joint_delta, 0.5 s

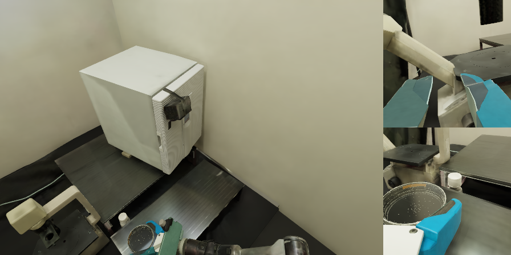R joints 31 68 -30 15 -20 126, 387 -88 195, 90 36 -26, 37 -93 0, 114. L joints -2 88 -35 0 -50 148, 509 233 210, 100 -9 3, -8 -98 -15, 43. Camera 34 5 1041, 50 -56 -66, -76 -65 -1

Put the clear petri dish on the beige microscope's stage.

R491484484492521502459 L500500500500500500499
